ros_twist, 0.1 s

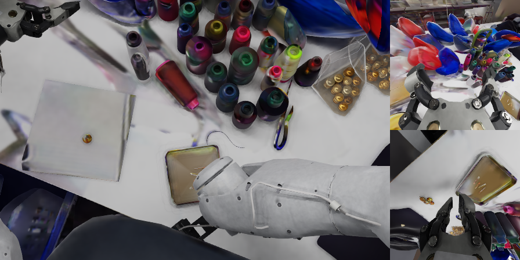R 250 -45 54, 0 0 -100, 50 87 0, 13. L 462 336 321, 93 -28 -25, -28 -96 3, 120. Camera 199 -6 1025, 16 6 -98, 34 -94 0

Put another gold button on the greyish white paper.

right_twist: {linear: {x: -0.035, y: -0.213, z: 0.000}, angular: {x: -0.01, y: 0.03, z: 1.37}}
right_gripper: {position: 0.022}
left_twist: {linear: {x: 0.000, y: 0.000, z: 0.000}, angular: {x: 0.00, y: 0.00, z: 0.00}}
left_gripper: {position: 0.120}
